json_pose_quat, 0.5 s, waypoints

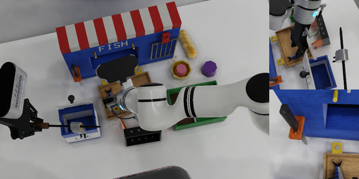R 411 66 73, 37 21 -90, 22 -97 -14, 34. L 330 255 230, -9 -37 -93, -97 24 -1, 14. Camera 99 70 1032, 32 -6 -95, -19 -98 0
{"right": {"position": [0.411, 0.066, 0.073], "rotation": [0.091, -0.971, -0.096, -0.201], "gripper": 0.034}, "left": {"position": [0.330, 0.255, 0.230], "rotation": [0.150, 0.605, -0.773, 0.121], "gripper": 0.014}}

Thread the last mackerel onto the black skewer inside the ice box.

{"right": {"position": [0.410, 0.068, 0.071], "rotation": [0.081, -0.972, -0.090, -0.200]}, "left": {"rotation": [0.150, 0.604, -0.773, 0.120], "gripper": 0.000}}
